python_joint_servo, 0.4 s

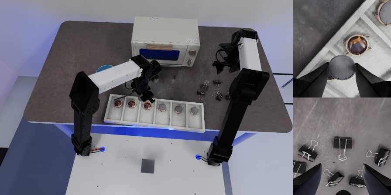R joints -10 127 123 -84 -1 -19, 432 -377 104, 1 0 -100, 17 -99 0, 58. L joints -44 111 92 -72 1 7, 259 51 87, -1 0 -100, -78 -63 0, 38. Camera -175 11 857, 49 2 -87, 6 -100 2
right.servo_j([-0.169, 2.210, 2.153, -1.464, -0.013, -0.340])
right.gripper.move(0.058)
left.servo_j([-0.767, 1.937, 1.609, -1.249, 0.013, 0.125])
left.gripper.move(0.038)

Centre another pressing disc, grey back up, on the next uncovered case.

left.servo_j([-0.855, 1.908, 1.569, -1.229, 0.001, 0.008])
left.gripper.move(0.026)
